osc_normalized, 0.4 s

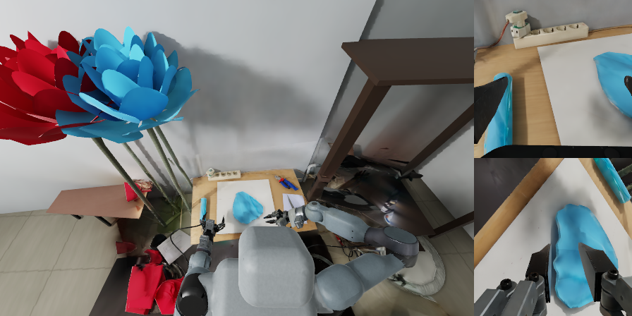R 395 -84 106, 10 78 -62, 57 46 68, 27. L 414 218 141, 95 -13 -29, -15 -99 -2, 101. Camera -70 75 1249, 64 1 -77, 1 -100 -1

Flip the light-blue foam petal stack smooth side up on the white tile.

[0.006, -0.007, 0.011, 0.001, -0.001, 0.001, 0.46, 0.000, 0.000, 0.000, 0.000, 0.000, 0.000, -1.00]
